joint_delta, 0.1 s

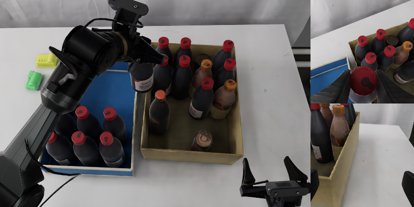R joints 4 2 1 -5 19 4, 180 -294 166, 97 2 -26, 3 -100 2, 100. L joints -34 105 -120 5 65 -9, 412 23 359, 63 -31 -71, -45 -89 -1, 31. Camera -3 0 865, 46 -2 -89, -2 -100 1

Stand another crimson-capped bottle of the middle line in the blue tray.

R500500500500500500501 L544440623475451528469
